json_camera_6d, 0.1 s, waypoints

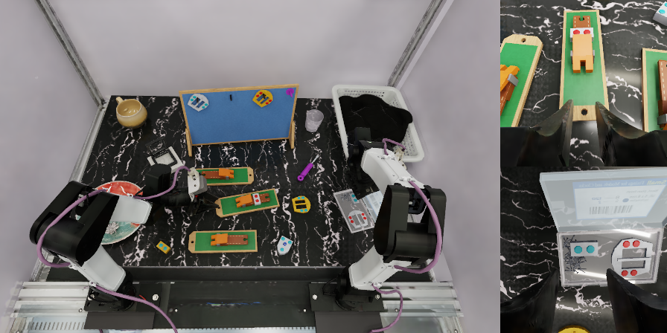R 345 73 925, 47 37 80, 24 82 -52, 49. L -111 110 912, 93 2 36, 19 84 -52, 22. Camera 889, 2 -54 -84
{"right": {"position": [0.345, 0.073, 0.925], "rotation": [0.848, -0.440, -0.296, 0.244, 0.819, -0.520], "gripper": 0.049}, "left": {"position": [-0.111, 0.110, 0.912], "rotation": [0.312, -0.549, -0.775, 0.186, 0.836, -0.517], "gripper": 0.022}}

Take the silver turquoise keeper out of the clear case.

{"right": {"position": [0.353, 0.070, 0.925], "rotation": [0.678, -0.511, -0.527, 0.224, 0.828, -0.515], "gripper": 0.048}, "left": {"position": [-0.111, 0.110, 0.912], "rotation": [0.313, -0.548, -0.776, 0.187, 0.836, -0.515], "gripper": 0.022}}
